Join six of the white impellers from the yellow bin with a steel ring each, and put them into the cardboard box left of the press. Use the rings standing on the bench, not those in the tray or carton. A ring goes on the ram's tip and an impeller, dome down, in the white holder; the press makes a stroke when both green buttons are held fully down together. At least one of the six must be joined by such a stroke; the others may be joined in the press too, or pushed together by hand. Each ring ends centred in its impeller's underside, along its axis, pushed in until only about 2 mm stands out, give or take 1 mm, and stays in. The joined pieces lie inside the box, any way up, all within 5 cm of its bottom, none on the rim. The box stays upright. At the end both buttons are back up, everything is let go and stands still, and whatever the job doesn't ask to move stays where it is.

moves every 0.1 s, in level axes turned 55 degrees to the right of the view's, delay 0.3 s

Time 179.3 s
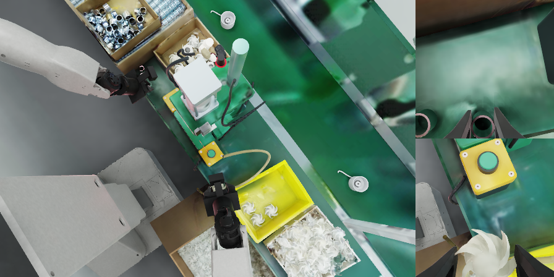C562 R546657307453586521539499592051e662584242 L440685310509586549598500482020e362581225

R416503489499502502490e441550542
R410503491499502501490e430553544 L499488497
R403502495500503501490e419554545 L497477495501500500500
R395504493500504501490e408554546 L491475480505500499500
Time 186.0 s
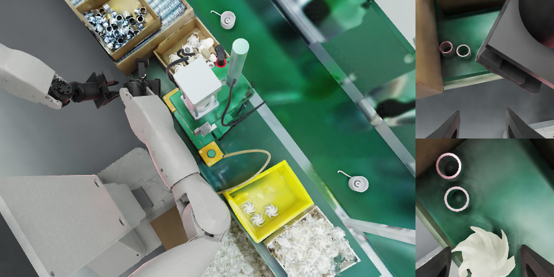C562 R438684309471593521558499582062e562617287 L430671287512573567599500483041e355557210

R547473484506499510500
R559475479504499508500
R565472474503499508500e580502477 L505498512497499501522
R571469471504499509500e586502467 L511495524494498501522
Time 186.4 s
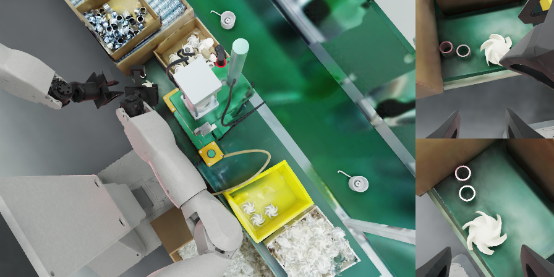C562 R444673305456584532557499582062e576617287 L430671287512573567599500483041e355557210

R579469472503498507500e593495463 L516492538492496501513
R589471472501496505500e600484460 L522489548492496500500
R600476483499493501500e604468464 L520495538492497500500
R609479495499491497500e607452466 L516498530495498500500
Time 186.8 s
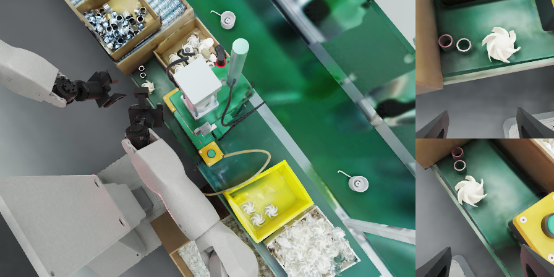C562 R462664300448578536556499583062e598616282 L430672290508579561599500486062e356560212

R617484502498489493500e607440467 L508504518497499501500
R623485508497488490500e606430465 L504510507
R617486511497488490500e596430466 L500511501
R610487512497489489500e586433466 L499510499
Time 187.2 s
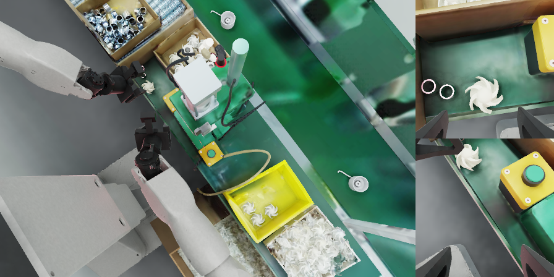C562 R480661294445577531552502586062e618612275 L438669305507583555599499490062e358570219

R595489510497491490500e571442468 L499506499
R580491508497493492500e557452471 L500503499
R559493506498495494500e541465476
R540495505499497496500e526478483
